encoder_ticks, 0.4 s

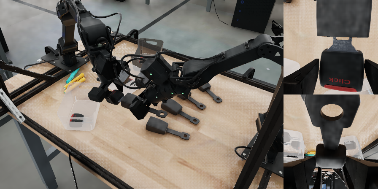R joints 25 93 59 -11 15 11, -142 -45 136, -4 73 -68, -99 -10 -5, 50. L joints -24 126 118 -77 -14 -30, -152 37 131, 19 -18 -97, -98 -11 -17, 51. Camera -647 -421 705, 62 44 -65, 58 -82 0
2327,3104,2717,1926,2220,2178,50,1776,3481,3393,1173,1885,1709,51

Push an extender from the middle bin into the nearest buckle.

2327,3104,2717,1926,2220,2178,8,1781,3503,3429,1160,1886,1716,11
